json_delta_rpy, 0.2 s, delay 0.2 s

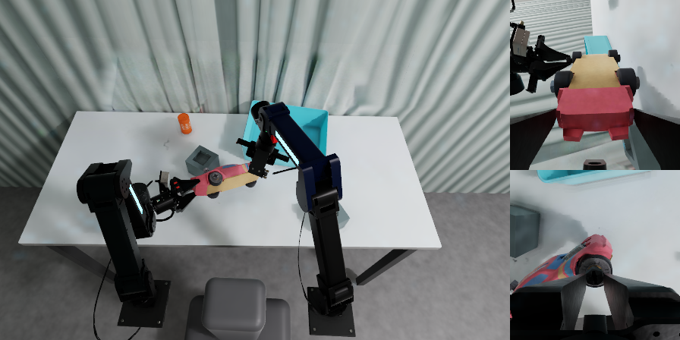R 417 -39 183, 1 19 -98, -25 -95 -19, 19. L 332 161 143, 59 -80 -14, 5 21 -98, 90. Camera -142 -32 1003, 54 0 -84, 4 -100 2

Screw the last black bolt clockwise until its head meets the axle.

{"right": {"position": {"x": -0.3, "y": 0.0, "z": -1.1}, "rotation": {"roll": -0.8, "pitch": 4.6, "yaw": -23.3}, "grip": 0.00}, "left": {"position": {"x": -0.3, "y": -0.2, "z": 0.0}, "grip": 0.54}}
